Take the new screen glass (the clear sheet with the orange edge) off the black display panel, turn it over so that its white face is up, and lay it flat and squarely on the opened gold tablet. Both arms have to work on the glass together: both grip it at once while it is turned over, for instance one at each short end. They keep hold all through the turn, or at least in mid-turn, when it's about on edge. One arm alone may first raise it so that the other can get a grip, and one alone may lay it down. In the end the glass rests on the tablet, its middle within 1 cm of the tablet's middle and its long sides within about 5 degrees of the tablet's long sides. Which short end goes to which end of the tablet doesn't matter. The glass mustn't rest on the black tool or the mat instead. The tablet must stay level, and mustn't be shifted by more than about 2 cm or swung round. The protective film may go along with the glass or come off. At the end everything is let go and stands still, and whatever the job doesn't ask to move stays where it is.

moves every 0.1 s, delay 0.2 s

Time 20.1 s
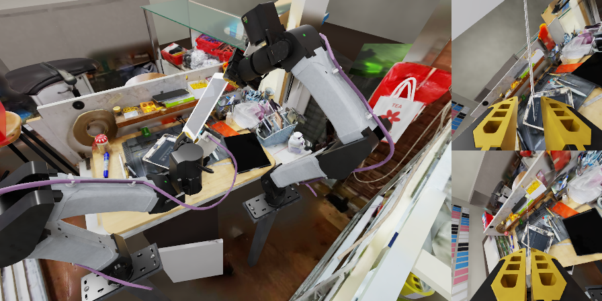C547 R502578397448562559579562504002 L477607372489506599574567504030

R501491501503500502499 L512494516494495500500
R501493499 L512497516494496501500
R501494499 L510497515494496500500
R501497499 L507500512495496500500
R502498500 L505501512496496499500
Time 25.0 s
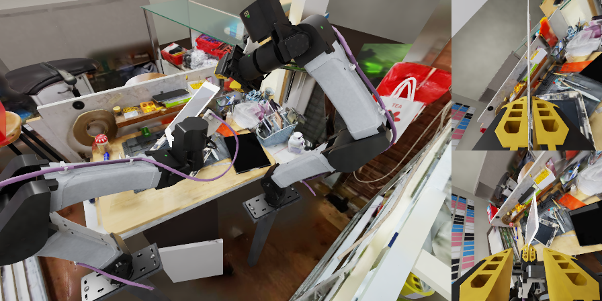C547 R500572385443561555577564508040 L475604381491513599567574497003

R490528500496506489500 L480527500503527517499
R490530501496506488500 L486523500504530517499
R491530500496506488500 L490522498504532517499
R493528500497506488500 L492521497504533517499
R493527500497506488500 L493521495504534517499
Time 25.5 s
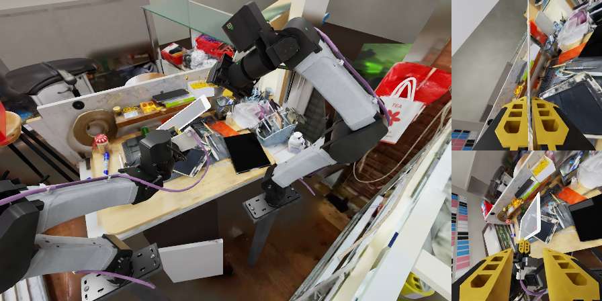C547 R494578382446568550581559507040 L460616381510515598550585482003

R492528500497505488500 L494522494505535517499
R492529500497505488500 L495522492505536517499
R493528499498504488500 L496524491505537517499
R492528498498504488500 L497530491504537518499
R492528499498504488500 L496537490502537518499
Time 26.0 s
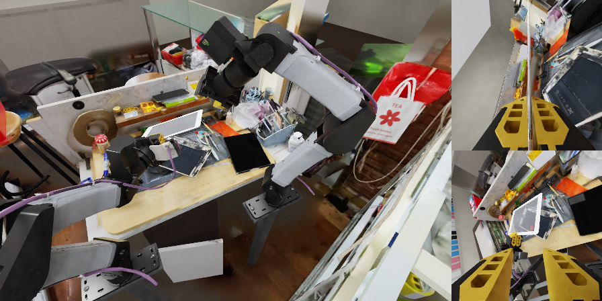C547 R487586379452575546585552504040 L447624382532517593527593474003

R493527500498504488500 L498536489502535516499
R497523502499504489500 L503525490503530512499
R502517503501504491500 L506519491504526508499
R506513504502504492500 L507518492503521506499
R507511505502504493500 L504522492501517504499
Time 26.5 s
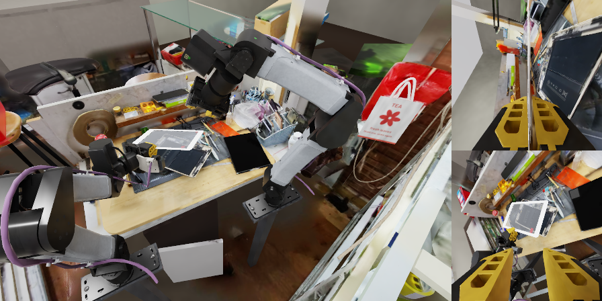C547 R482591377457579543588547502040 L441635381552524582501596471003

R508511506502504493500 L503520493500515502499
R508511506502503493500 L502516494500513501499
R508511506502503493500 L502514495500512500499
R507509505502503493500 L503514494500511500499
R505506504502502495500 L503515494499510499499
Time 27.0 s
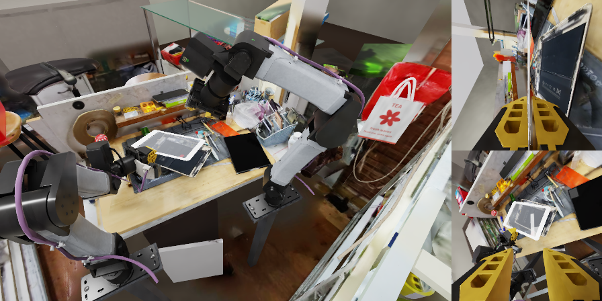C547 R482593377458580543589545502040 L439640381559527577492596472003

R504504502501502497500 L502514494499510499499
R502502501 L502512495499509498499
L503509495499508498499
L505508494498508497499
L506507494498507496499
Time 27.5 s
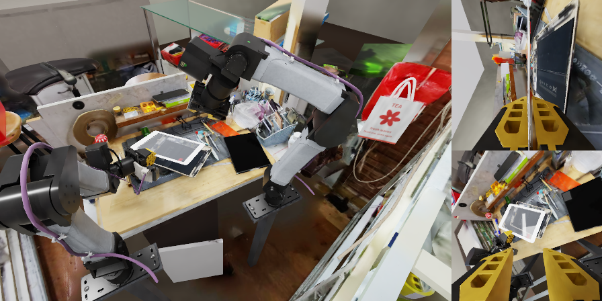C547 R483594378463581546591542500040 L438643381560528575489596474003

L505507494497507496499
L505508494497507496499
L505508494497507496499
L505507494497506496499
L505504494497505496499
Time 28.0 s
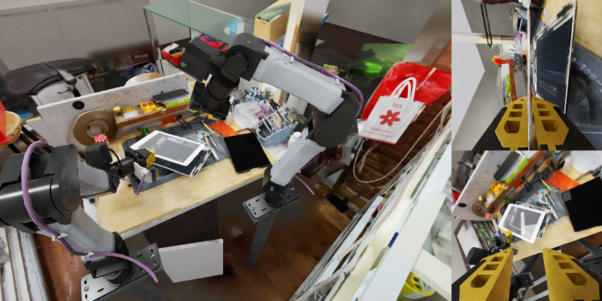C547 R483594378463581546591541500040 L438644381562527574488596474003

L504502495498504497499
L503501497498502498499
L502502498
hold
hold
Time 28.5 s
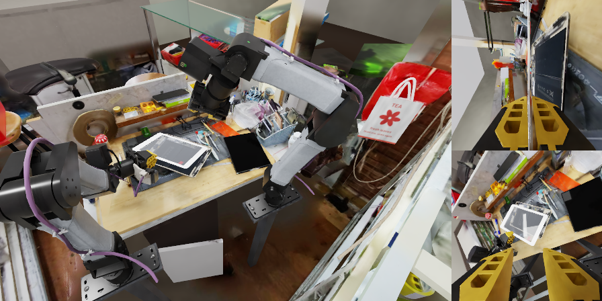C547 R483594378463581546591541500040 L439645379566527570490596473003

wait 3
L503505501
L506509501500498501499
L506514501
L505515501501497501499
L501512500501497501499
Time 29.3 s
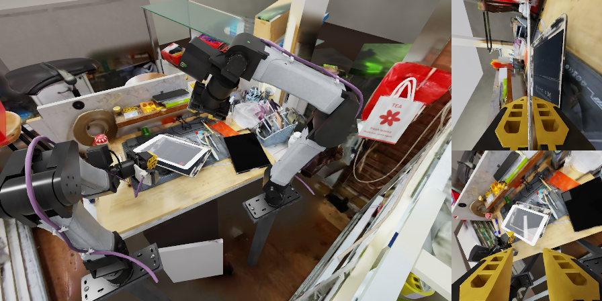C547 R483594378463581546591541500040 L440646379566527570490596472003

L499506501501497501499
L499501501502497501519
L499501500501497501519
L500502499500497501513
L500504499
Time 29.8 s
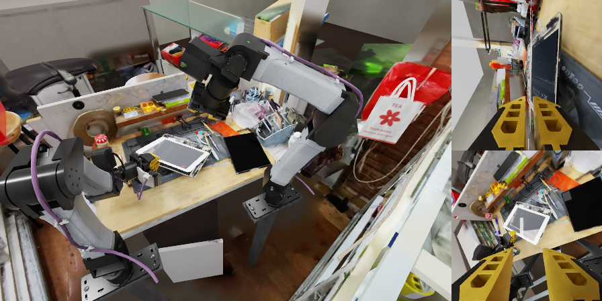C547 R483594378463581546591541500040 L441649380566527570489596474020

L500504499
L500503499
L499510499
L499517498
L499525498
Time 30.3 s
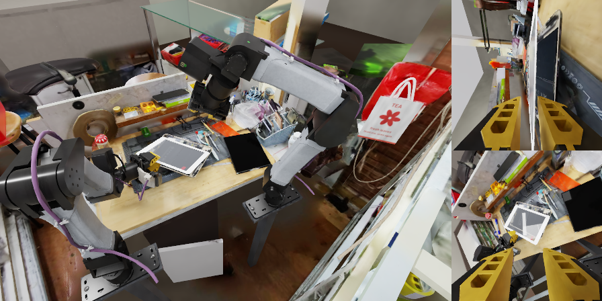C547 R483594378463581546591541500040 L441650380564527571489596473020

L498526498
L498520499
L497514501504500501500
L495506494505500501500
L492501487504501501500
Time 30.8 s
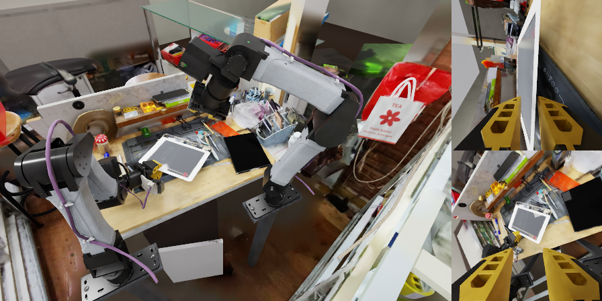C547 R483594378463581546591541500040 L441661378565529571490595470020

L493499487
L493497487503502501500
L496495486503503501500
L497495485503503500500
L498493489503504500500
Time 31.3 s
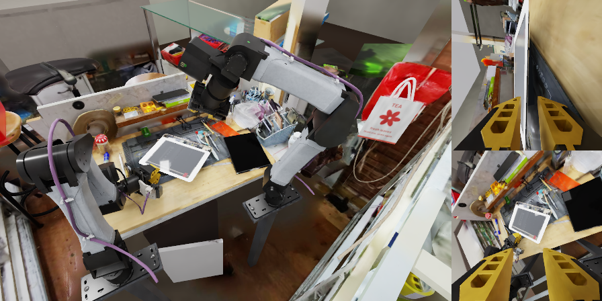C547 R483594378463581546591541500040 L438663374563529572491595470020

L503496492503504500492
L506497493503504501492
L507497494502504500500
L507498495502503500488
L509499496502503500488
